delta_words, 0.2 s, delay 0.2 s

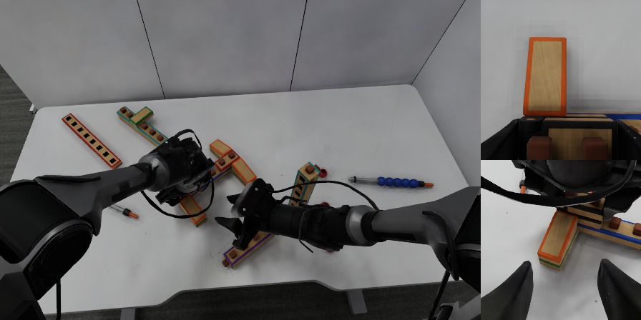R -36 600 261, -79 49 38, 44 1 90, 46. L -142 648 343, -21 94 27, 76 -2 65, 63. Camera 704, -1 84 54, 100 1 0

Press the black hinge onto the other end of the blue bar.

R right 0 open 1 L open 15
